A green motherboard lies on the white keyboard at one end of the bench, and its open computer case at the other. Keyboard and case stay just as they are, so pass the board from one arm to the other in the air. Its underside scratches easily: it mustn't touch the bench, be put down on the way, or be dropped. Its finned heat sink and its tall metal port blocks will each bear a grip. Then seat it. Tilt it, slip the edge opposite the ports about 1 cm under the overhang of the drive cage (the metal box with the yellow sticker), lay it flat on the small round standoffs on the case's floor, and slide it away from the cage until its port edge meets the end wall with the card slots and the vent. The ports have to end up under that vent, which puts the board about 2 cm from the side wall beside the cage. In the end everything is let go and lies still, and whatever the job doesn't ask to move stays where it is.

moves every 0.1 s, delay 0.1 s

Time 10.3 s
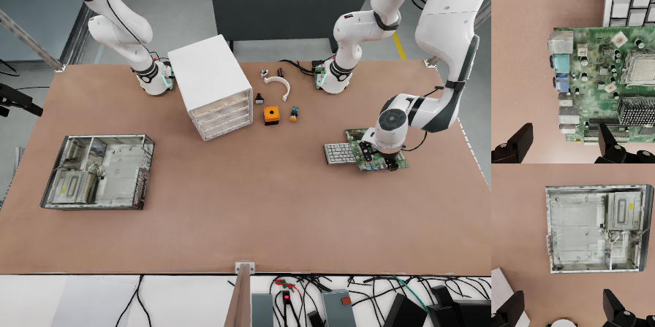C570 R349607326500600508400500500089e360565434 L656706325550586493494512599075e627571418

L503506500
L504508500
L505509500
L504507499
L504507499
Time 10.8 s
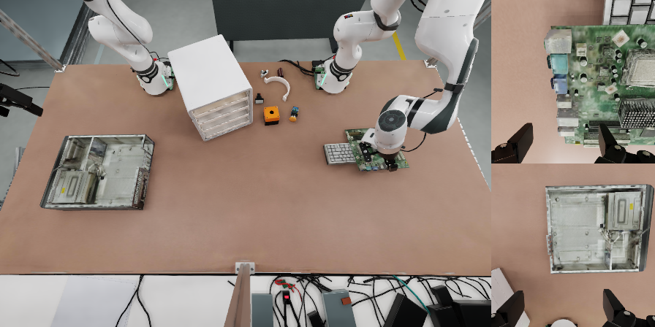C570 R349607326500600508400500500089e360565434 L657708325550586493494512599075e627571417

L504506498
L505507497
L505508497
L506508497
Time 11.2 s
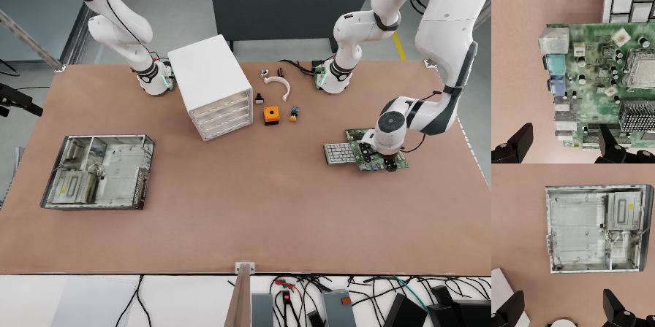C570 R349607326500600508400500500089e360565434 L658711325550586493494512599075e628572416

L505507496
L505506496
L505506496
L505507496
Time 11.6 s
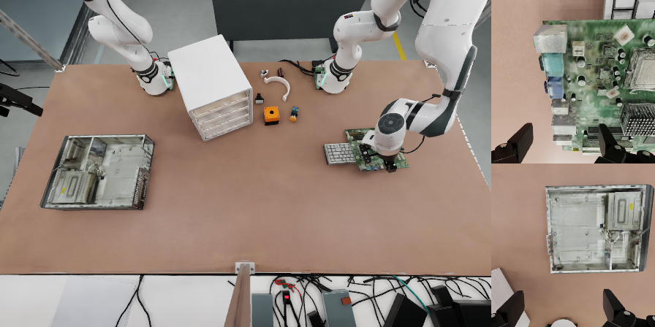C570 R349607326500600508400500500089e360565434 L660713325550586493494512599075e628573414

L505508496
L504506496
L504506496
L505506496
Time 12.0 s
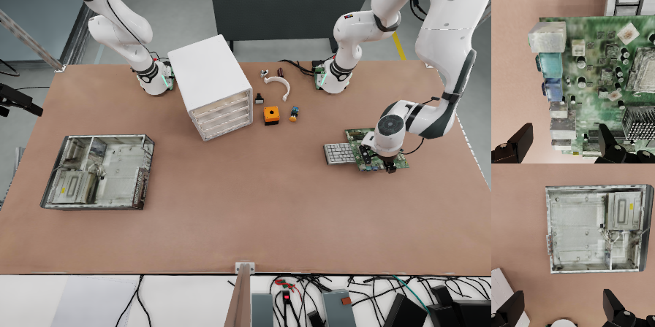C570 R349607326500600508400500500089e360565434 L661715325550586493494512599075e629574412

L506507496
L505506496
L505507496
L505507496
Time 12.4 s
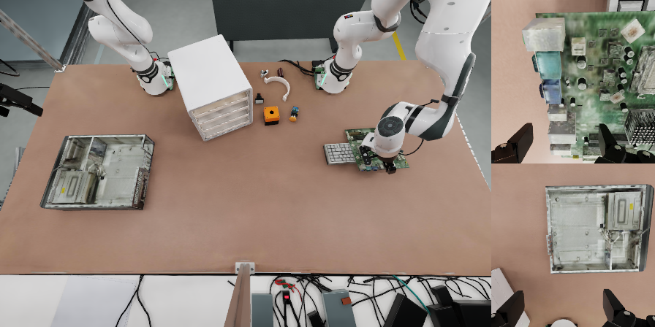C570 R349607326500600508400500500089e360565434 L662717325550586493494512599075e629575411

L506507496
L505505496
L503503496
L502501496
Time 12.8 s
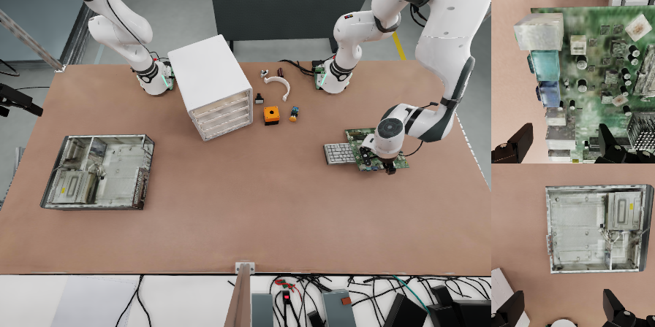C570 R349607326500600508400500500089e360565434 L663719325550586493494511599075e630576409

L501499496
L501499497
L501499497
L501499498
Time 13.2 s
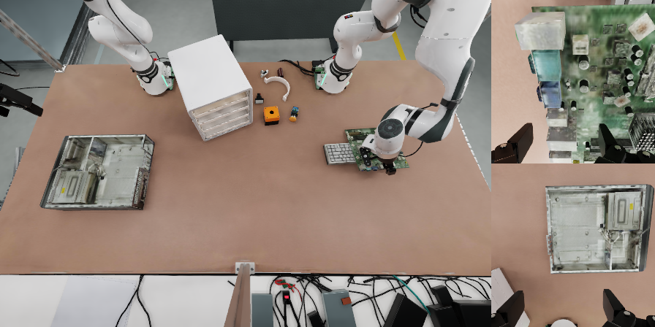C570 R349607326500600508400500500089e360565434 L664719325550586493494512599075e630576409

hold
hold
hold
hold
L500500500500500500460
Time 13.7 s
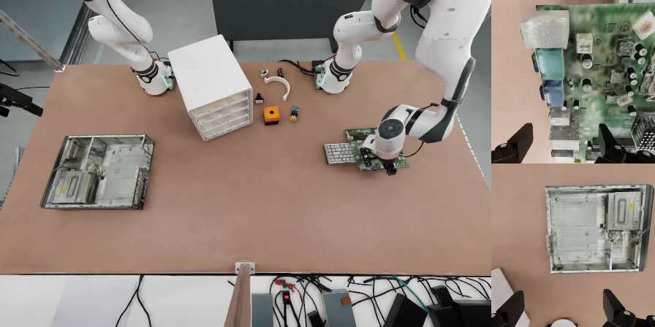C570 R349607326500600508400500500089e360565434 L664719324550586493494512599075e630576409

L500500500500500500460
L500500500500500500460
L499500500500500500460
L499500500500500500460
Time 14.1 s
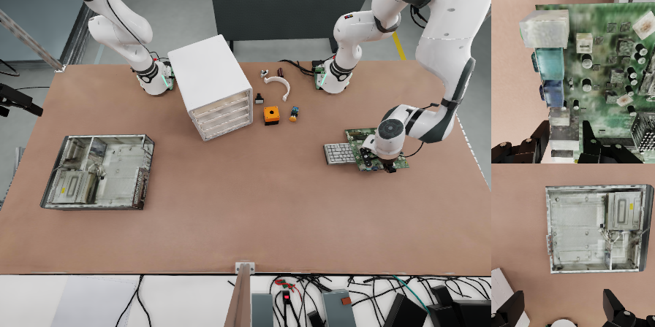C570 R349607326500600508400500500089e360565434 L664719324550586493494512599037e630576409

L499500500500500500465
L499500500500500500468
L499500500500500500468
L499500500500500500468
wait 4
L500496500
L500492500
R506501500 L500483500
R512502500499499500500 L500474500
R524503501498498500500 L497460501
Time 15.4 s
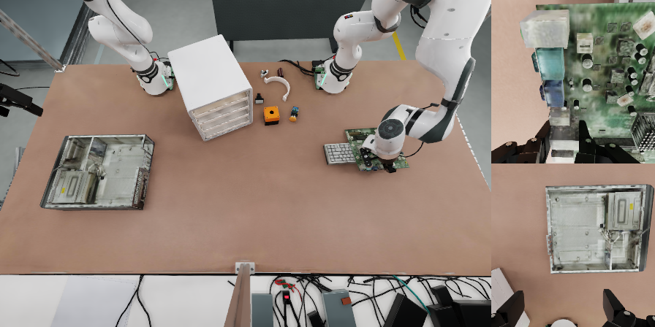C570 R349607326500600508400500500089e360565434 L664719324550586493494512599032e630576409

R535505501497498499500 L496446502500498500490
R532505502497499499500 L497445505
R537505505496499499500 L492440508502496500490
R540504508495499499500 L486440511503494500490
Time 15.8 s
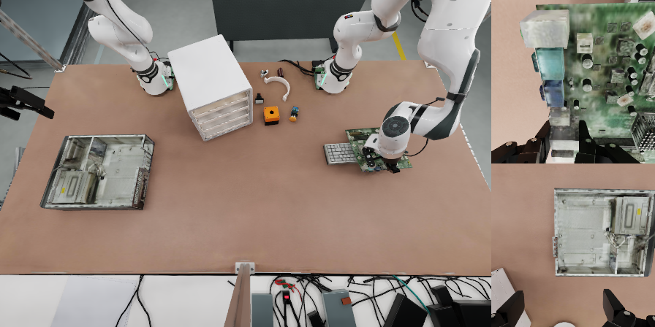C570 R357609324500600506400500496089e361564435 L662711321550586492491514599032e629574413

R544503510494499498500 L481441514503492500490
R548503512494499498500 L476441513503491500490
R548503513495499498500 L473441512503490501490
R547504513495499498500 L471442512504490501490
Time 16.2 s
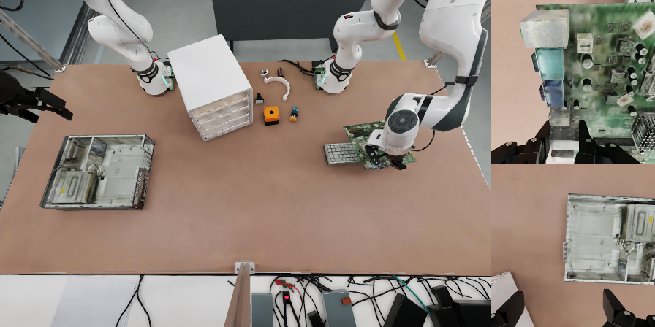C570 R369611323500600502400500493089e363564437 L657699322550587497482514597032e627570420

R535503512496500498500 L478453511504493501490
R534504511496500498500 L477455510503492501490
R536504510495500498500 L475455511503490502490
R541504510495500497500 L471451512503488502490
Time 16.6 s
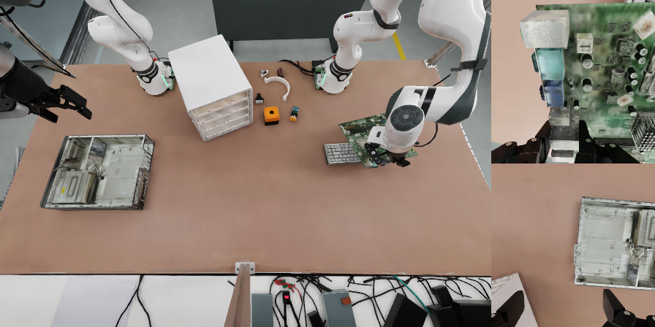C570 R380612324500600499401500490089e364563440 L650688323550587502473513595032e625568424

R534503511496501498500 L475458511503491502490
R535503511496500498500 L470458510503489502490
R537503511495500498500 L466459512503487502490
R542503510495500497500 L461458513503485503490
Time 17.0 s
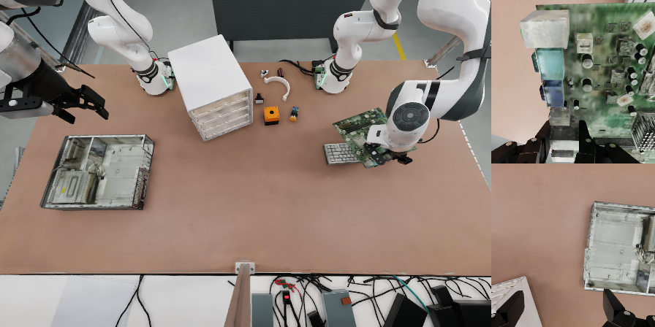C570 R390614324501600496401501488089e365563442 L643679323549587508463513592032e623567425

R532502511496500498500 L468465510503489503490
R534502511496500498500 L465468509503488503490
R537502510495500498500 L463470510503486503490
R540503510495500498500 L459472510504484504490
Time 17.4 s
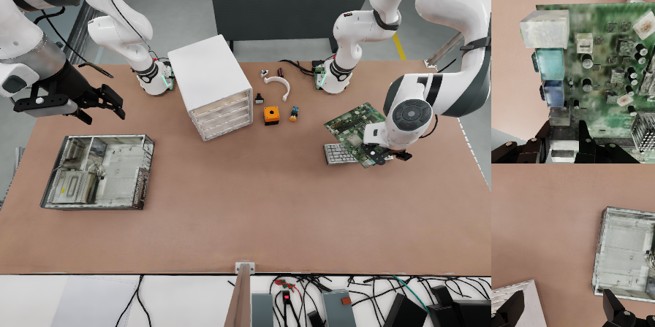C570 R401616325502600493401501485089e366563443 L634671324547587514451513586032e621567425

R545504511495499498500 L454473508504483504490
R547504511494499498500 L451475506504483504490
R544504509494499498500 L452478505504483504490
R544504508495499498500 L451480506504483505490
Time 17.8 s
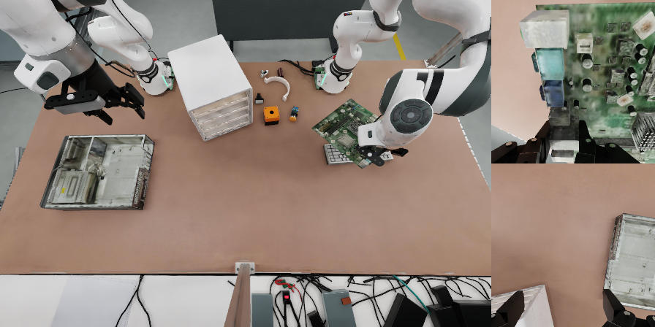C570 R415617326504599489402502482089e368563443 L623665326543587522436513576032e619569422

R543505507495499499500 L451480506505483505490
R541505506495499499500 L453481506505483505490
R543506504495499499500 L452481506505483505490
R544507501494499500500 L450481506504483505490
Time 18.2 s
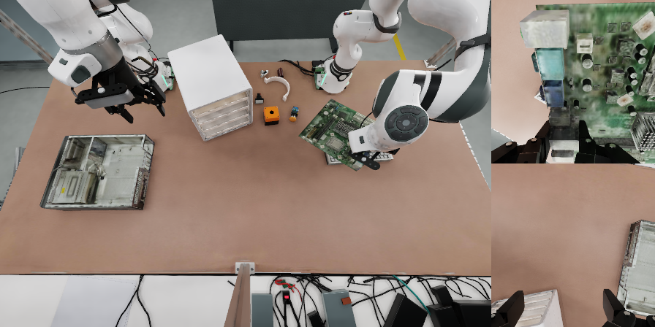C570 R429618328507599485402504478089e370563444 L611662326538588530423512563032e617572417

R543507499494499500500 L450482507504484505490
R544508498494499500500 L449482507504484506490
R546508498495499500500 L448482508504483506490
R544507497495499500500 L450483508504484506490
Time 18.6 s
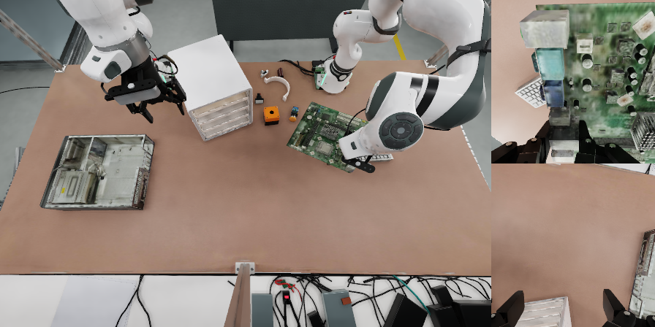C570 R442621329509598481403504475089e372563443 L599660327531588536413511548032e614575412

R546506497495499500500 L450483508505484506490
R548504495495499500500 L449483508505484506490
R547502494495499500500 L450484507504484506490
R549502494495499499500 L449484507504484506490
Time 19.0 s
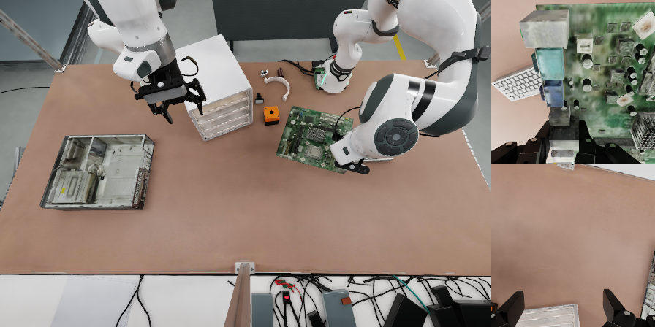C570 R455624330510597477404503472089e374564440 L587659328522588541405509531032e612578408

R550502493494499499500 L447483508504484506490
R549502493495499499500 L449483508504485506490
R550503494495499499500 L448482508504485507490
R551503494495499499500 L447482508504484507490
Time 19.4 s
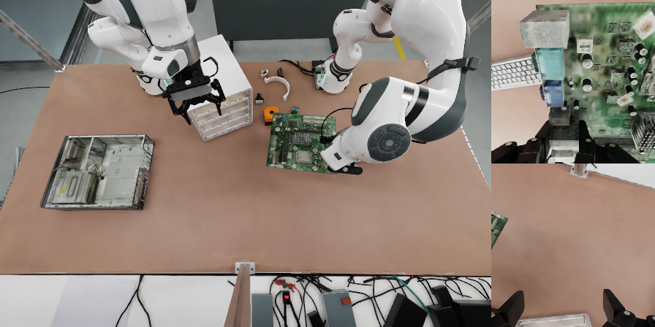C570 R468626330511596473405502468089e378566436 L575658328513589544401508514032e609581405

R549503493495499499500 L450481508504485507490
R550504493495499498500 L449481508503484506490
R552505492495498498500 L447480509503484506490
R548504492495499498500 L449480508503485507490
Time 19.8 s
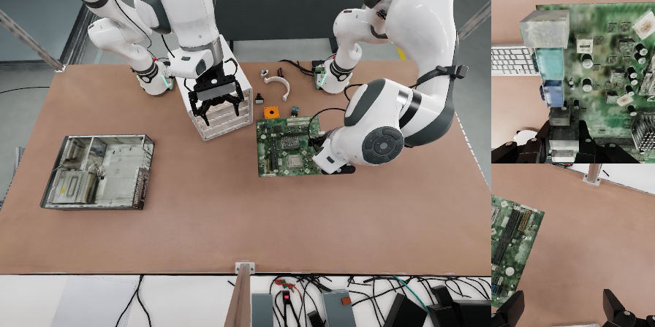C570 R481628331512594470406501465089e383569431 L563658329504588546400507495032e607584403

R549507491495499498500 L447481507503485507490
R548508491496499498500 L448481505502485508490
R545509491496499498500 L450482504501486508490
R533505491497500498500 L462483503501491507490
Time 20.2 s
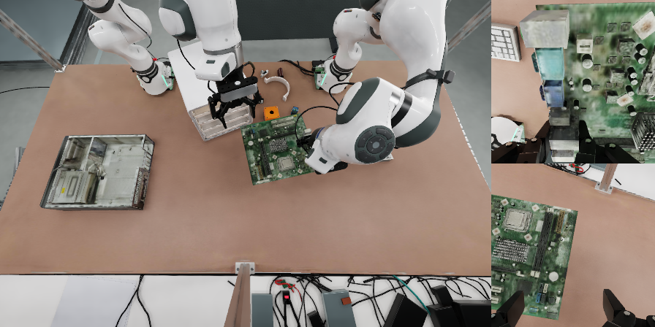C570 R494631330514593466407500462089e389573426 L551656330495588548403506478032e605585402

R527505490497501498500 L466483503501493507490
R523504490497501498500 L469483503501493507490
R521504491497501499500 L469483502500493507490
R520504492497501499500 L470483503500494507490
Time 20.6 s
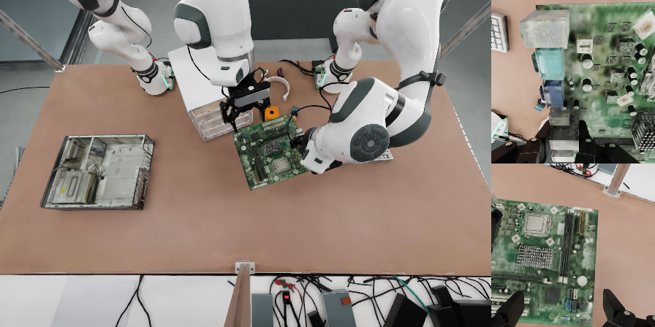C570 R501635329515593465408500460089e393577422 L545656330490588547405506469032e604585402

R519504492497501499500 L472483504500496507490
R515502493498502498500 L476483504500497508490
R513501492498502498500 L477483504501498508490
R510501492498502499500 L478483504501498507490
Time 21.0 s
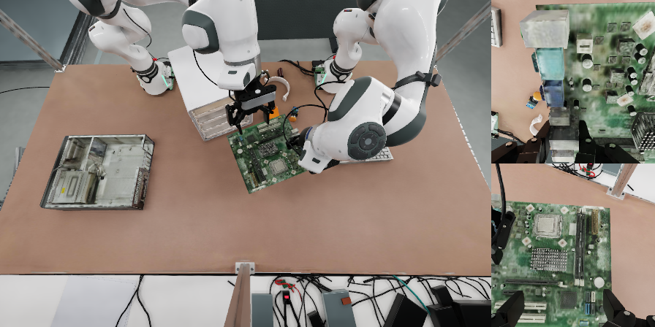C570 R504637328515592465408500460089e395579420 L541656330488588546407506464032e604585402

R510502491498502499500 L477484504501497507490
R510503492498502499500 L476484504500497507490
R509502493498502499500 L478484504500498507490
R508500493498502499500 L480484504500499507490
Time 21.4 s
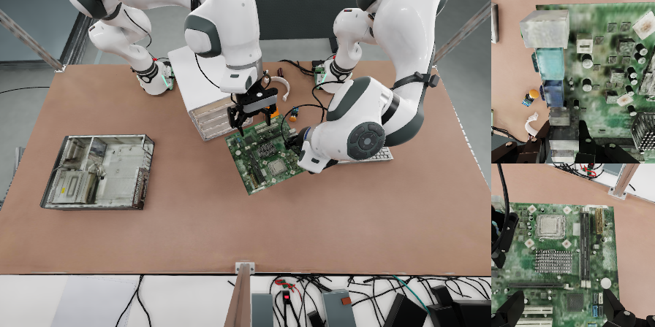C570 R505639327515592465409500460089e396580419 L539656330486588546408506461032e604585402

R507497494498502499500 L483484505500500507490
R506495494497502499500 L484484504500500507490
R506495495497502499500 L484484504501501508490
R506496495498502499500 L484484505501501507490
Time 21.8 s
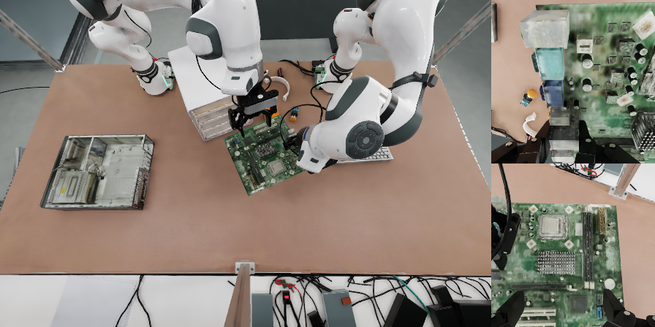C570 R506640327516592465408500460089e397580419 L538656330485588546408505460032e603585402

R505497496 L488485504500501506490
R504498497 L493488502499501504490
R502500497 L497492502499501503490
L501495502
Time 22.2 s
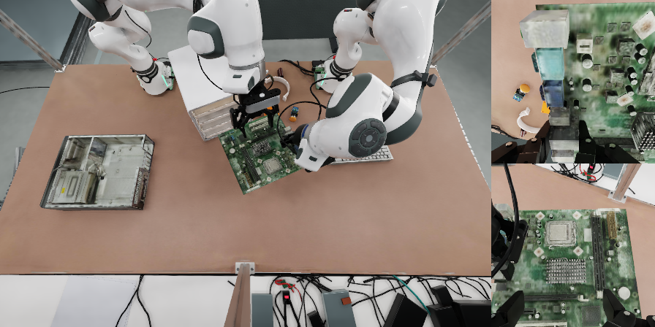C570 R507639326516591463408500461089e398581419 L534653331481587546408501460032e603585402

L502498502
R498500501 L503500502
R498499502 L503502502
R498499502 L503503502
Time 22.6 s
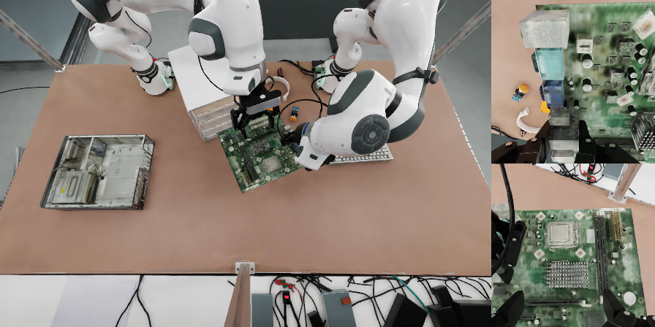C570 R508639325516591463408500461089e398582418 L534651331480587546408500461032e603585403

R498499502 L503502501
R498499502 L502501500
R498499502
R498499502
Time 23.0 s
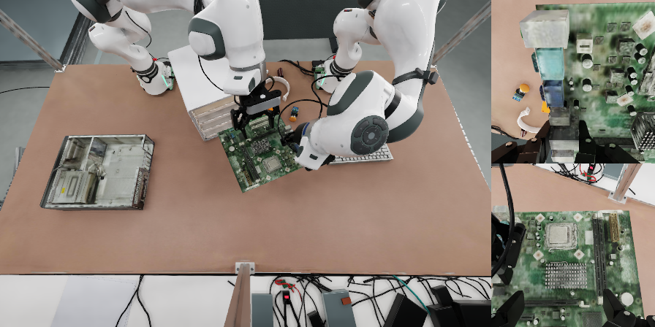C570 R508639325516591463408500461089e398582418 L534652331480587546408500461032e604584403

R498499502
R498499501
R498499501
R498499501
R498499501
R499499501
R499499501
R499502500
R500504499
R501507498
R502510496
R502510496
R503513495
R504515494
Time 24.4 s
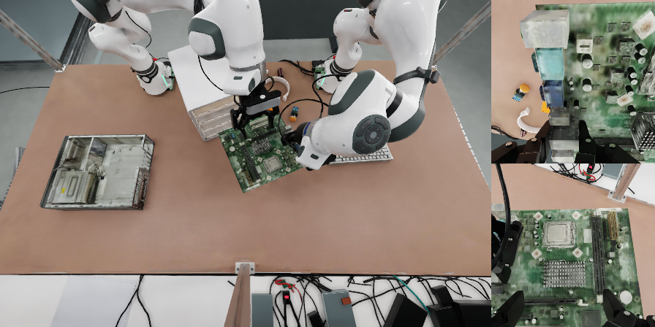C570 R507639325516592463408500461089e398582418 L535652331480587546408500461032e604584403

R505517494499500499500
R506518493
R507518492
R507516493
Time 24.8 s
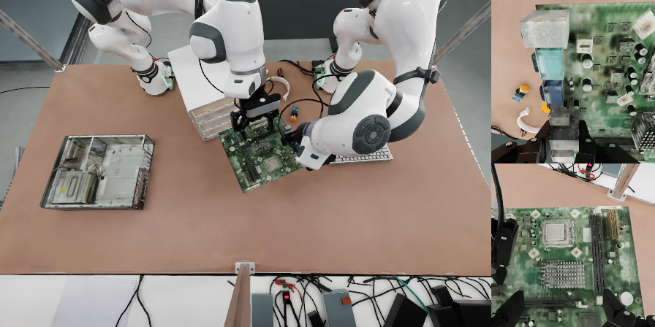C570 R507642325515592463408499461089e399582417 L535652331480587546408500461032e604584403

R508515492
R508515492
R508516492
R509517492
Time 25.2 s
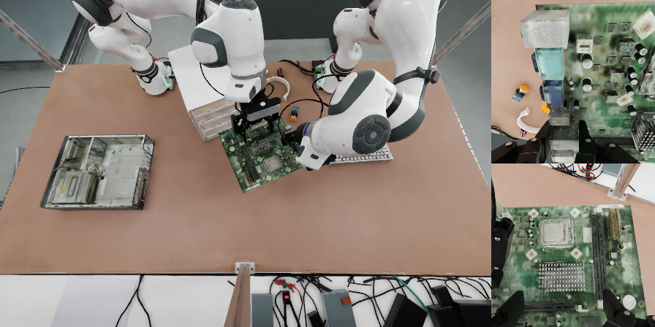C570 R507644324515592463408499461089e399583417 L535652331480587546408500461032e604584403

R508515493
R508515493
R508515492
R509516492
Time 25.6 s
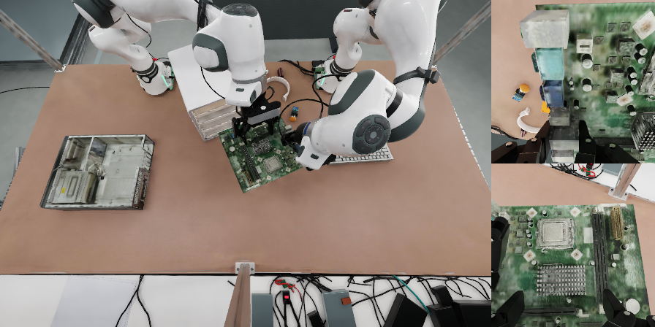C570 R508646323515592463408499461089e400584416 L535652331480587546408500461032e604584403

R509515492
R509515492
R509515492
R509515492
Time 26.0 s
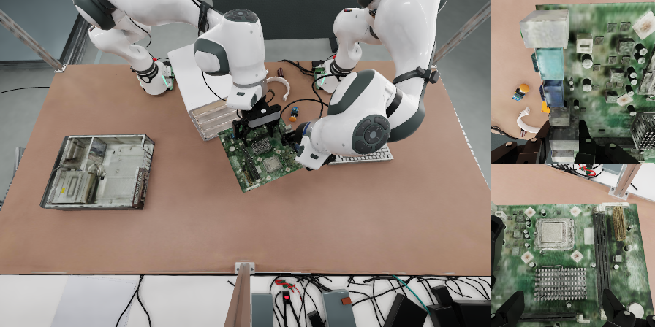C570 R508649322515592463408499461089e400585415 L535652331480587546408500461032e604584403

R509513492
R509511493
R508509494
R508507495
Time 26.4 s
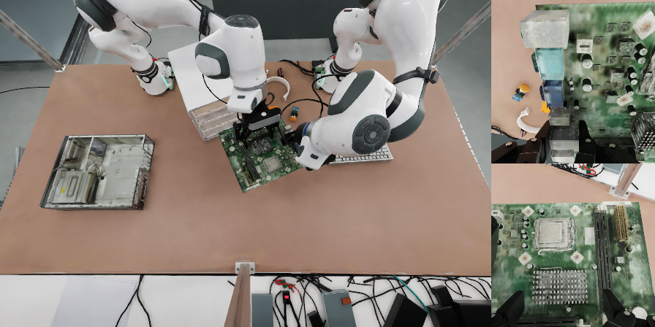C570 R508651321515592463408499461089e400586415 L535652331480587546408500461032e604584403

R508507495
R507507496
R505505497
R502503498
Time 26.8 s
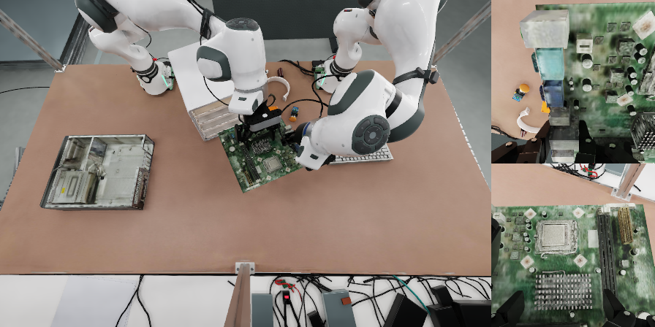C570 R510652320516591462408500461089e401586414 L535652331480587546408500461032e604584403

hold
R500497499
R500497499
R500497500
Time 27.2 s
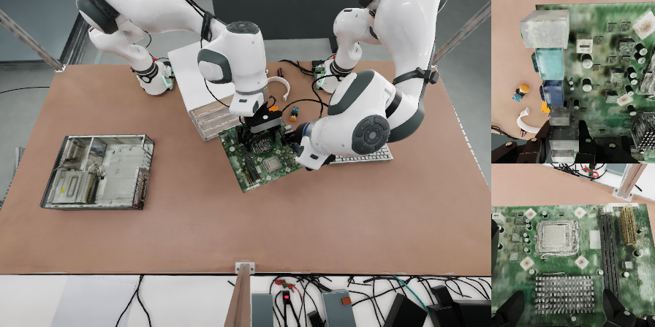C570 R510653320516591462408501461089e401587414 L535652331480587546408500461032e604584403

hold
hold
hold
hold
R499500501500500501460
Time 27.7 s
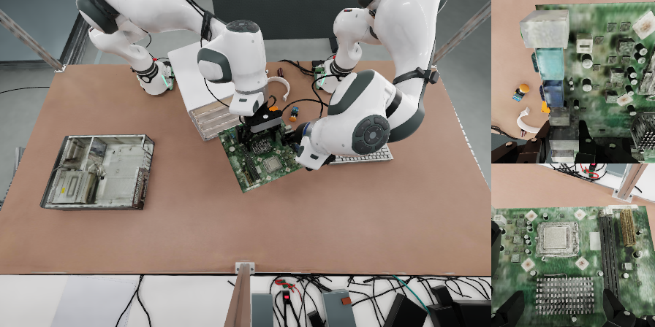C570 R511652320517591462408501461089e401587414 L535652331480587546408500461032e604584403

R499500501500500501460
R499500501500500501460
R498500500500500501460
R500500501501500500460
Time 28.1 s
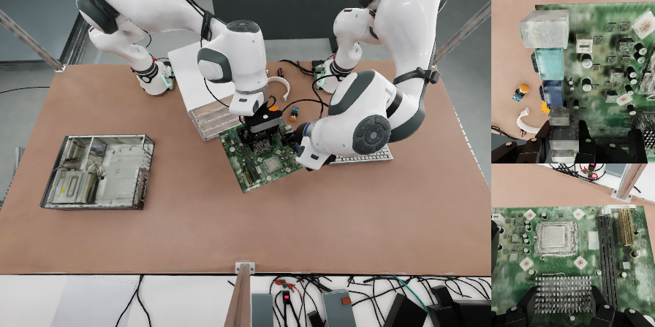C570 R510652320516591462408500461063e401587414 L535652331480587546408500461032e604584403

R501500501501500500460
R501500501501500500460
hold
hold
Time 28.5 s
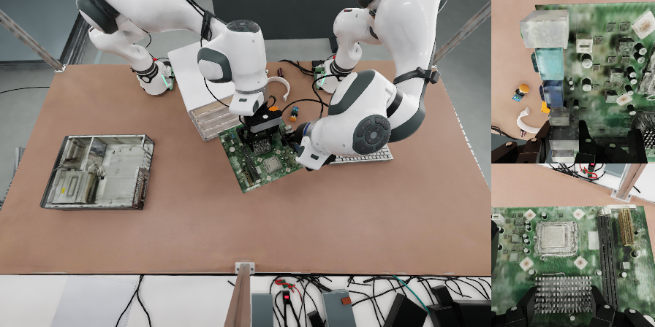C570 R510652320516591462408500461063e401587414 L535651331480587546408499461032e604584403

hold
R501501501
R501501501 L501501501501500499529
R501501501 L501501501501500499529
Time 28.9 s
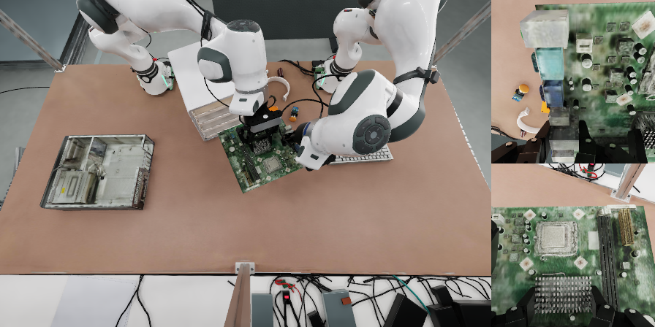C570 R510652320516591462408500462063e402587414 L535651331480587546408499461032e604584403

L501501501501500499529
R502499501 L501501501501500499522
R502493499 L502503503501500499509
R502489498 L503505503
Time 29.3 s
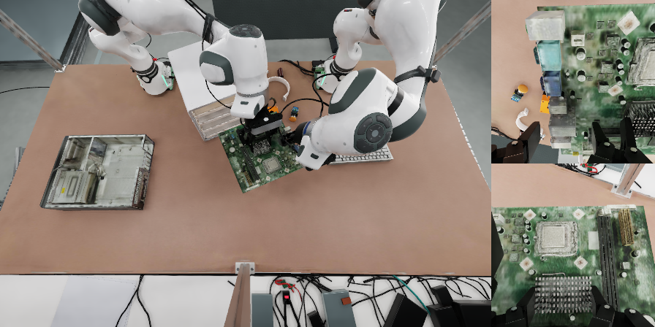C570 R510655320514592463408499462063e402588413 L534650331479587545408498461061e604584403

R501488498 L503505503
R500492499 L503504502
R499496501 L503503502
R498499501 L502501501
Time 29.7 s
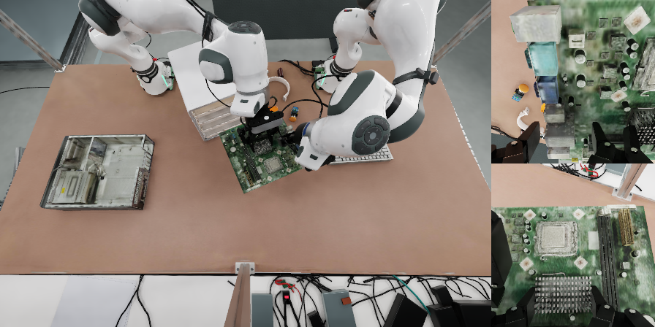C570 R511653320516591463408501462063e402588413 L534651331480586546408499461061e603585403

R497500502 L502500501
R497500501 L502500501
R497500501 L503495498
R497500501 L504490496
R497500501 L507480490
R497500501 L508470484
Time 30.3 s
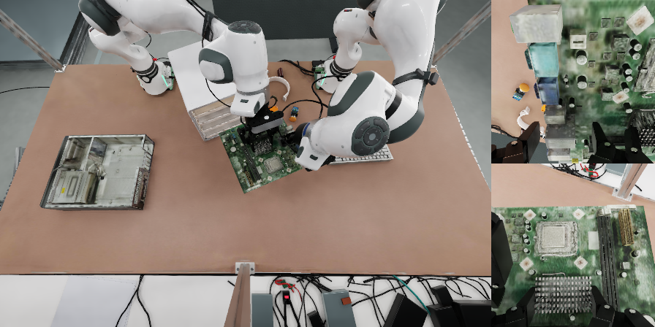C570 R511653320516591463408501462063e402588413 L535651331480586547408500461061e604585402

R491500501 L511463479
R485500500500500499490 L512460475
R471499497500501498490 L518465479
R459499496500502498490 L524469483
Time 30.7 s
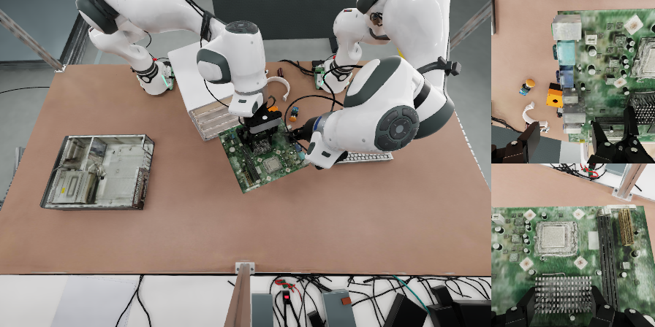C570 R509653319517591463408501462063e400586414 L538640329480586547408500461061e604587400

R450499496500503498490 L526478490
R446499497500503498490 L525483495
R446499500501503498490 L524487500
R447500501501503498490 L520489502
